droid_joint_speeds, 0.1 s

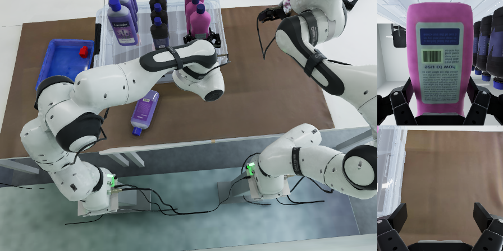R joints 28 -41 -22 -134 -21 125 15, 479 -405 377, 50 4 -87, 3 -100 -2, 88. L joints -59 13 -8 -106 95 116 61, 514 -125 309, 98 4 -18, -4 100 1, 80. Camera -195 -29 1110, 35 -2 -94, -9 -100 -1

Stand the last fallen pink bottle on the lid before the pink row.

[0.00, 0.00, 0.00, 0.00, 0.00, 0.00, 0.00, 0.00, 0.05, 0.08, 0.04, 0.03, 0.09, 0.10, -0.08, 0.54]
